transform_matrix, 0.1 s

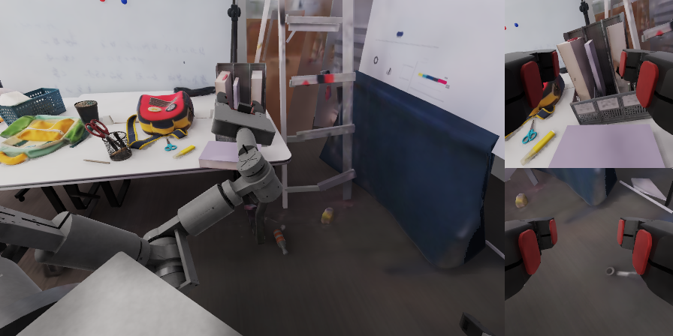R 714 -412 -212, 77 -1 -64, -1 -100 0, 106. L 847 524 238, 80 60 -5, 55 -76 -34, 106. Base. Head 31 35. Camera 123 27 553, 70 42 -57, 51 -86 0
right matrix: 0.644 -0.008 0.765 0.714 -0.004 -1.000 -0.008 -0.412 0.765 0.002 -0.644 -0.212; gripper: 0.106
left matrix: 0.243 0.554 0.796 0.847 -0.237 -0.762 0.603 0.524 0.941 -0.335 -0.054 0.238; gripper: 0.106
base: 0.000 0.000 0.000
head: 0.542 0.618

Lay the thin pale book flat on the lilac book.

right matrix: 0.645 -0.009 0.765 0.714 -0.005 -1.000 -0.008 -0.412 0.765 0.001 -0.645 -0.212
left matrix: 0.190 0.574 0.796 0.885 -0.079 -0.799 0.596 0.549 0.979 -0.176 -0.107 0.261
head: 0.540 0.618
